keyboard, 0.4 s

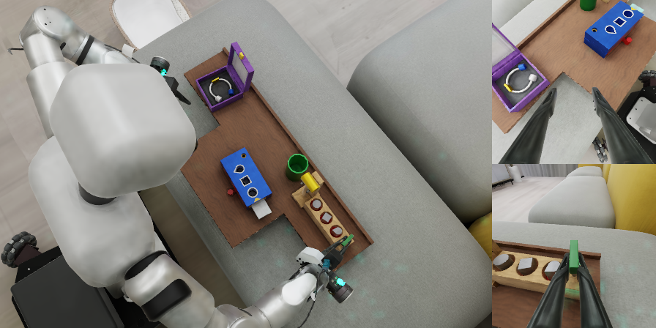R 220 1020 143, 70 21 68, 70 0 -71, 8. L -148 981 447, 74 64 -21, -27 0 -96, 41. Camera 1145, 0 95 30, 100 0 0

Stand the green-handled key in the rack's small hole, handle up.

R> f4 s1 z13
